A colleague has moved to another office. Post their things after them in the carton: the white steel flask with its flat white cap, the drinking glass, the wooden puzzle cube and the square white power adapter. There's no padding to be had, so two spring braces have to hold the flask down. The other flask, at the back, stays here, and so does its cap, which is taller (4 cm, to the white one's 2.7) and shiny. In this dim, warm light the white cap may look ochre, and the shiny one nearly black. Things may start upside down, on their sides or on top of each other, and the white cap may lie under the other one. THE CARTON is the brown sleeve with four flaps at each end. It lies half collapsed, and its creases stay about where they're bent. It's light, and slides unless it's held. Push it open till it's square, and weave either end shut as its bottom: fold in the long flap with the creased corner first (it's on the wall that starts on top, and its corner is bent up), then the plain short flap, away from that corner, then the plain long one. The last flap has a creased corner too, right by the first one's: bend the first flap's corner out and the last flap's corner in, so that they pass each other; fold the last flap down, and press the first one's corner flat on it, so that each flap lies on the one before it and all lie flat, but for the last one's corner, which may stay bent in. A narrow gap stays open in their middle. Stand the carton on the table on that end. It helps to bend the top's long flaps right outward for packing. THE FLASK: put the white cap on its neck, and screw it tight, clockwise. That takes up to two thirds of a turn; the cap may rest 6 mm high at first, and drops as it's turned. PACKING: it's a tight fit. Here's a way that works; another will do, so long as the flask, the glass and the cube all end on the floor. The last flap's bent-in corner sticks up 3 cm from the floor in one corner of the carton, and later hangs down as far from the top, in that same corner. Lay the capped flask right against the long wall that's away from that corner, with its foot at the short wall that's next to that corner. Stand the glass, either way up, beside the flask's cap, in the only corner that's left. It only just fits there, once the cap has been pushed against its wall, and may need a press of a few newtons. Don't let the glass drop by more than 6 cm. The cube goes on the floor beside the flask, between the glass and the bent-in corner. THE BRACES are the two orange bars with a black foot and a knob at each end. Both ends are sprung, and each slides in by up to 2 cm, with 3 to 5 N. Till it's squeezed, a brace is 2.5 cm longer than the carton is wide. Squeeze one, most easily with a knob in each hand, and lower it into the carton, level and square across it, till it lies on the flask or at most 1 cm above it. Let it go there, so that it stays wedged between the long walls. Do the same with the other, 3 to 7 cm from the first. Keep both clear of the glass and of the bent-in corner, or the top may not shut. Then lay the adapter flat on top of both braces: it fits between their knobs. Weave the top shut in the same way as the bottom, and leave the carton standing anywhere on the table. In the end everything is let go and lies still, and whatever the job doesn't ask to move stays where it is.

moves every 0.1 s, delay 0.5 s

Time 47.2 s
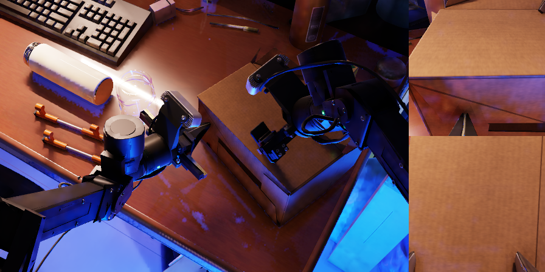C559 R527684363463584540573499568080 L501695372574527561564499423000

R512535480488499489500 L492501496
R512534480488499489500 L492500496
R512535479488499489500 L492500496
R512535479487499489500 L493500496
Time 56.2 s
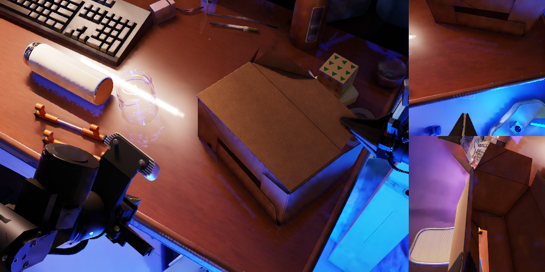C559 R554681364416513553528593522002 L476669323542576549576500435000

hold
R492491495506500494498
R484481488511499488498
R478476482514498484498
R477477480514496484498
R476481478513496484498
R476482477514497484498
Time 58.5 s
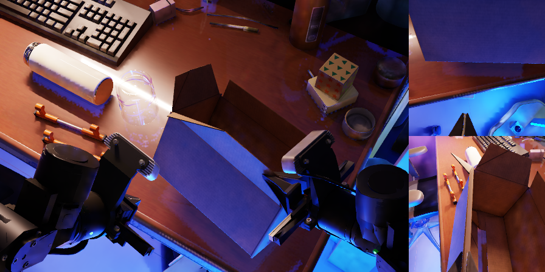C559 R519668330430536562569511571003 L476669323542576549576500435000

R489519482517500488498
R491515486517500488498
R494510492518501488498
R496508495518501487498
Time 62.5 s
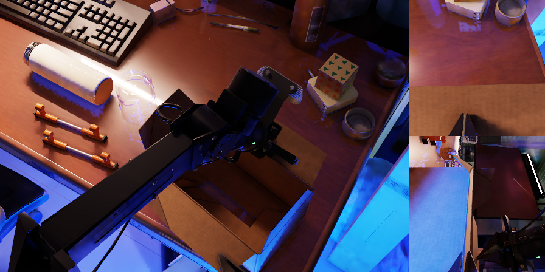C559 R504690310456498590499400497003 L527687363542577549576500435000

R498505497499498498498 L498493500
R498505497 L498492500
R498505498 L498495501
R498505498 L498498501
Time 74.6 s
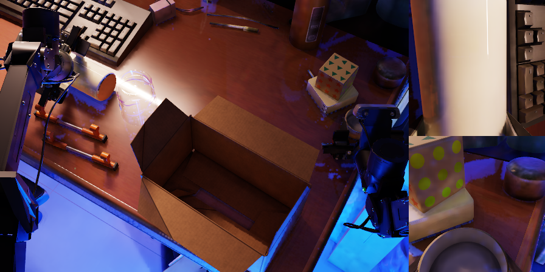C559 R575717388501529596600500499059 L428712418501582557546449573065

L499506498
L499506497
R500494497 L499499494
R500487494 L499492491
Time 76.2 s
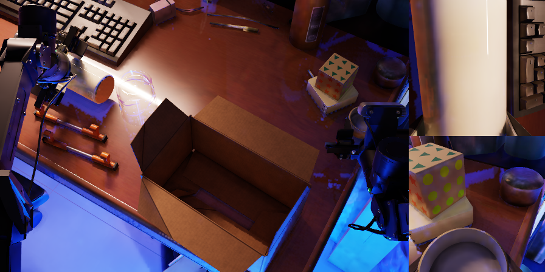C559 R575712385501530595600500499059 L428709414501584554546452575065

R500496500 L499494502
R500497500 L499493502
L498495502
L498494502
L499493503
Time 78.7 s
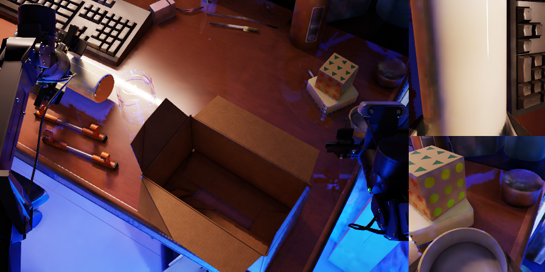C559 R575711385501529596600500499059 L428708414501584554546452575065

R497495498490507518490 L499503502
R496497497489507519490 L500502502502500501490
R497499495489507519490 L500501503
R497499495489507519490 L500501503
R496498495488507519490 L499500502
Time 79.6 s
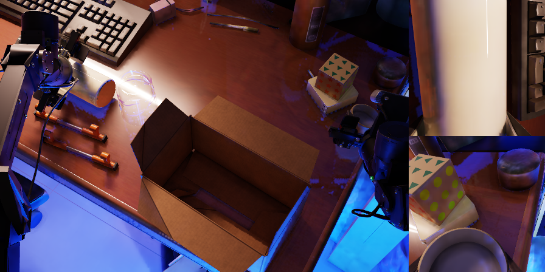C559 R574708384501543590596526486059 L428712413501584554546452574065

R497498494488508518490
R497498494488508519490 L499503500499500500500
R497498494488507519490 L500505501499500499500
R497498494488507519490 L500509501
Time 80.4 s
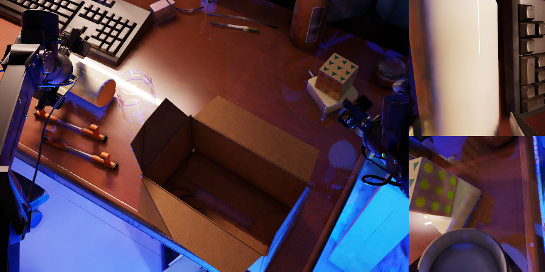C559 R571705380494564577570558458059 L428710415501583556547450573074

R497502493487508519490 L499511497497500499500
R496502493487508519490 L499509497497500499500
R496502493487507519490 L499509497
R496502493487507519490 L498510496497499500500
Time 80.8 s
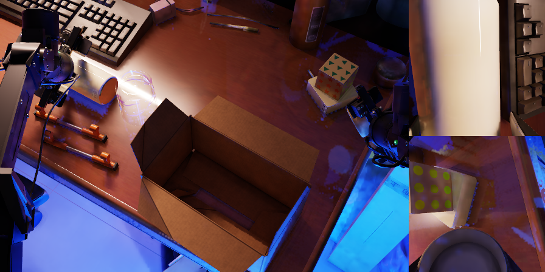C559 R570702379486571569551565444059 L429711416504583556546449572074

R496502494488508519490 L498510496497499500500
R496502494488508519490 L498509497497499500460
R496502494488508519490 L498507497498499500460
R495501494487507519490 L499507497498500500460
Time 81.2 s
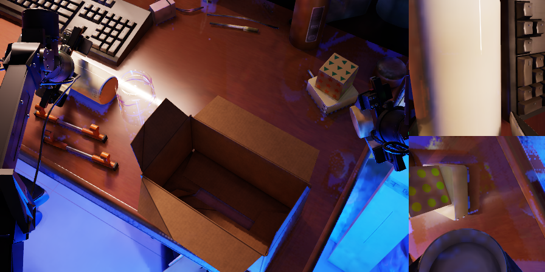C559 R569701377477575562529566431059 L429712417505583556546448572074

R495501494487507520490 L498507497498500500460
R495501494488507520490 L499507497498500500460
R495500495488508520490 L499507497
R495500496488508520490 L499500494
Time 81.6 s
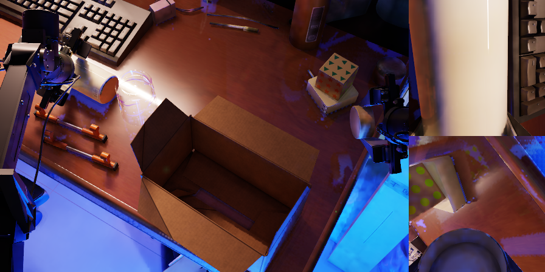C559 R568700376466575556506561421059 L429713416505583555546449573065

R495499496488507520490 L499492491
R495500495487507520490 L499486488
R495499495487506520490 L499480489
R494499496487506521490 L498483495
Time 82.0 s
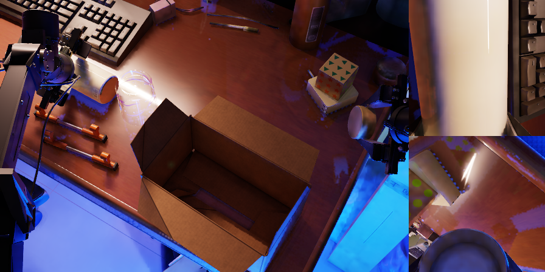C559 R568699375455573551485550415059 L429713416505583556546449572065

R494499496487506521490 L498490498
R494501496488505521490 L498498499
R494502497489505522490 L498499499
R494511499494503523490 L498496500
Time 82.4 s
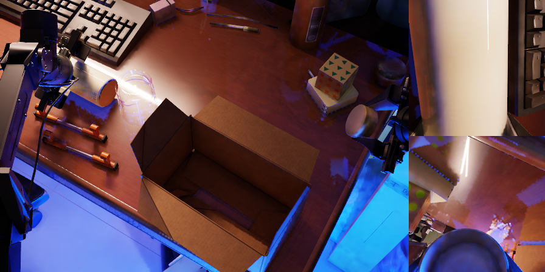C559 R567698374444568548466534412059 L429711413505585553546451574065

R493520499499501524490 L498495501
R494525501504499522490 L498494502
R494521502507499518490 L498494502
R495515502507498515490 L498495501
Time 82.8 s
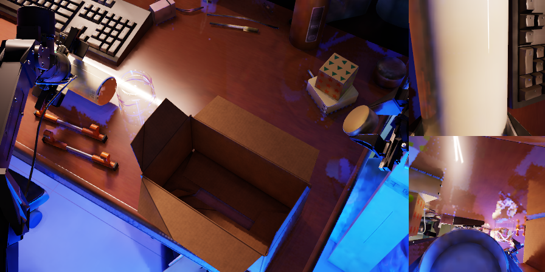C559 R566698374433559545453513413059 L429708412505585553546451574065

R497507501505498510490 L498497501
R497506500504498509490 L498496501
R497507499503498508490 L498496501
R498510498502498507490 L498497501
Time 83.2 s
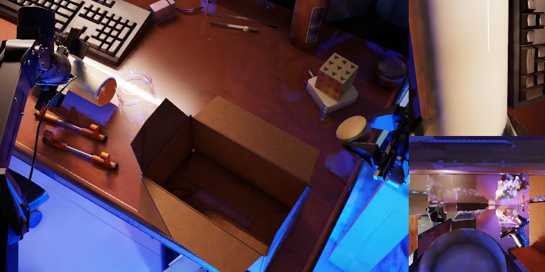C559 R564706374422541548448500415059 L429708412505585553546451574065

R498508497502498506490 L498497501
R498505497501498505490 L498497501
R498506497500498504490 L498497501
R499507497500498504490 L498497501
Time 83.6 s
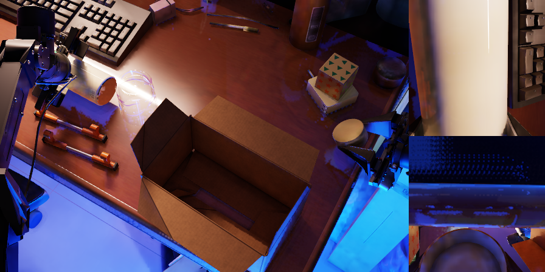C559 R564710375419529550448501415059 L429708412505585553546451574065

R499509497500498504490 L498497501
R499507496500498503526 L498497500
R499503496500498502526 L498497501
R499503497499498502522 L498496501
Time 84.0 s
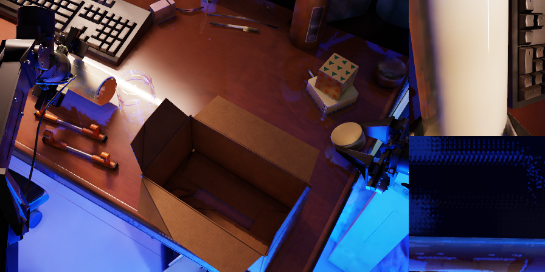C559 R564712375418524551447501415059 L429708412505585553546451574065

R498503496498498502505 L498495501
R499503496 L498497501
R499503497 L498497501
R499503497 L498497501
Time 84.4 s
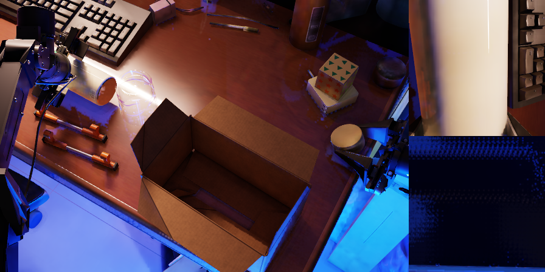C559 R564714375417521551448501415070 L429708412505585553546451574065

R499503497 L498496501
R499503497 L498496501
R499504496 L498496501
R499504496 L498496501
R499503497 L498497501
R499503497 L498497501
R499503498 L498496501
R499503498 L498496501
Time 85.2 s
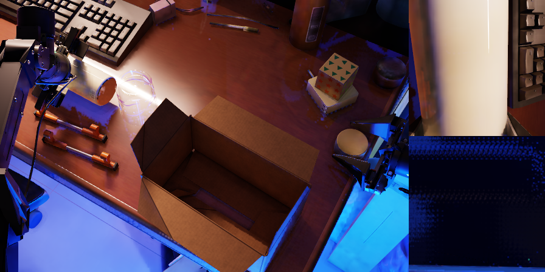C559 R563714375417521551448501415083 L429708412505585553546451574065

R500503497 L498496501
R500503498 L498496502
R499503498 L498495502
R499503497 L498495502
R499502497 L498495502
R499502498 L498495502
R499502498 L498496501
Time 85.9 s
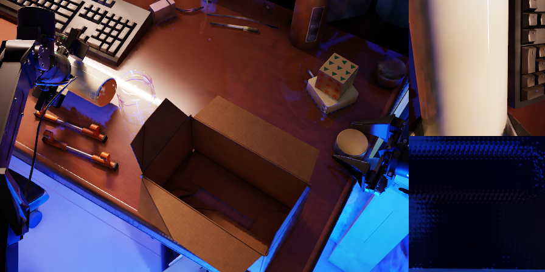C559 R563714375416521551448501414083 L429709412505585553546451574065

R500502497 L498498500
R500503497 L498498501
R499502498 L498496502
R499502498 L498496502
R499502497 L498497501
R500502498 L498497501
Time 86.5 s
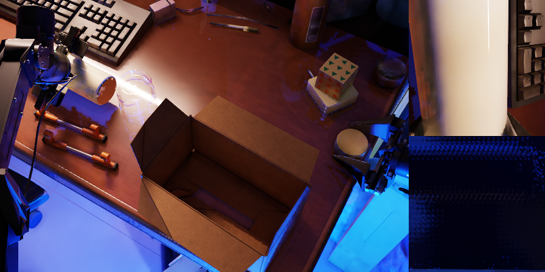C559 R563714375416521551448501414083 L429708412505585553546451574065

R500503498 L498497501
R499502497 L498497501
R499502497 L498497501
R499502498 L498497501
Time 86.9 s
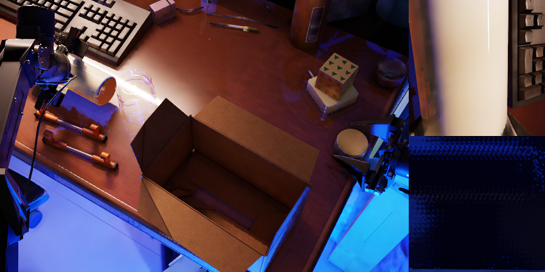C559 R563714375416521551448501414083 L429708412505585553546451574065

R499502498 L498497501
R500502497 L498497501
R500490497495499494500 L498501501
R500477496491499486500 L499504501
R503467495489500481500 L499506502
R502470492488499479500 L500504502
R503480489488498479500 L500503502
R503483489490496479500 L501503502
R502494490495491481500 L500501502
R500503490500487482500
R500511491502484483500 L501500500499500500514
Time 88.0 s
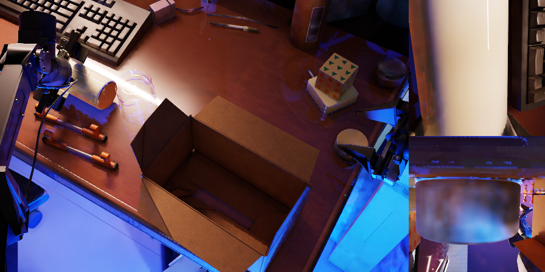C559 R564703376421538548448501414083 L429712412505585552546452574065

R500513492503483484500 L501500500499500500509
R500510493503482484500 L501500501500500500508
R500508493503482485500 L501507498
R500507493503482485500 L502510498497501499500
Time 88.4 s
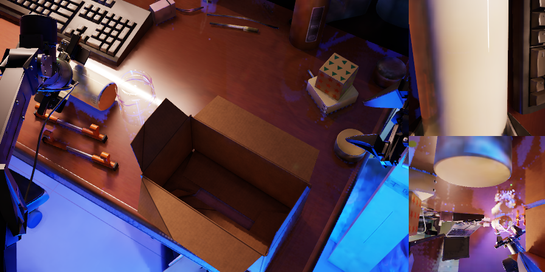C559 R565696374431560540455508411083 L429713412505584554546450574065

R501507493503482485500 L503513499496502497500
R501507493503482484500 L504515500495503496500
R501507493503482485500 L504519498494503495500
R501506493502482485500 L503517496494502497500
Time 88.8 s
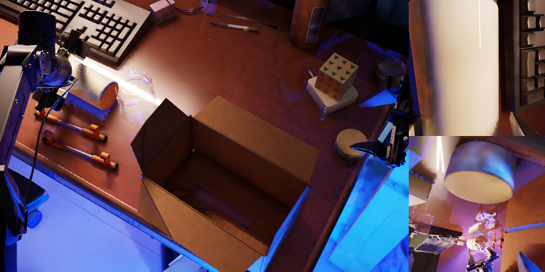C559 R565699373437572530476519405083 L429710413505583555546449573074

R501506493502482485500 L502513495495501498500
R501506493502482484500 L500511495496500500500
R501506494502482484500 L500511495497500500500
R502506495503482484500 L500511496497500500500
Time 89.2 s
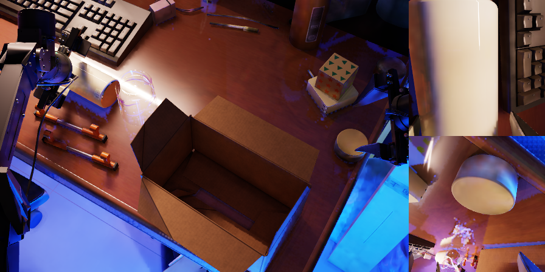C559 R565700372446581522501527404083 L430711415508583555546448572074

R502506495503482484500 L500508497
R502506495502482484500 L500504498
R502506496502482484500 L500507497
R503507495502482484500 L500507496
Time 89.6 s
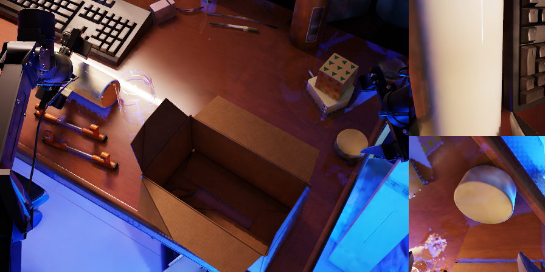C559 R566701371458589517527530408083 L431712414511584553546449572074

R503507496502482484500 L500507496
R503507496502482484500 L500506497
R502507497502482484500 L500504498
R503507497502482484500 L500504498
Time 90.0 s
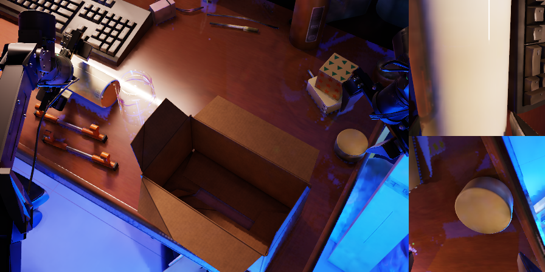C559 R566702371472595514551527418083 L431713414511584553546449573074

R503506499503482484500 L500506497
R503506499502481484500 L500507496
R503505499502481484500 L500508495497500500500
R503503498501488489500 L500508496497500500500
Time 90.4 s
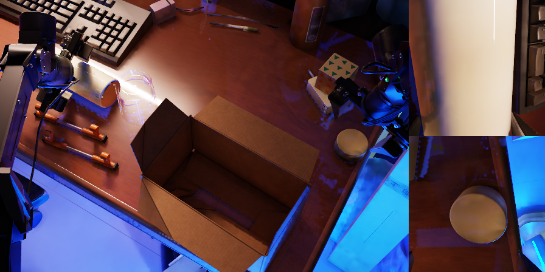C559 R566704370487598513571518432083 L431713414511584552546449573074

R503500499500494494500 L500505497
R504498499 L500505497
R503498499 L500508496
R503499498 L500508496
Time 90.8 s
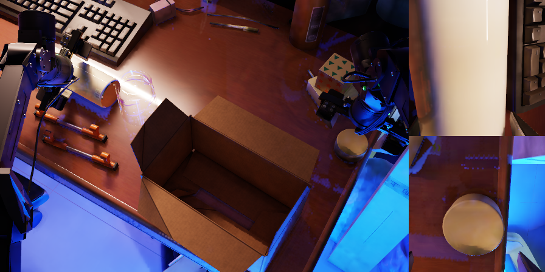C559 R566707370502599515587505450083 L431713414511584553546449573074

R503499498 L500508496
R503500497 L500508496
R503500497 L500508496
R503500497 L500508496
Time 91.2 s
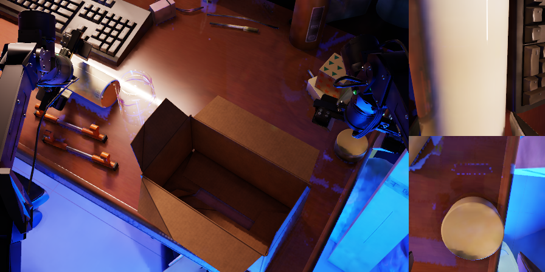C559 R566708370507598516590501457083 L431713414511584553546449572074

R503500497 L500508496
R503500497 L500508496
R503501497 L500508496
R503501496 L500508496
R503501497 L500508496
R503501497 L500508496
R503501497 L500507497
R503501497 L500507497
R503501497 L500507497
R503501497 L500509496
R502501498 L500509497
L500507497
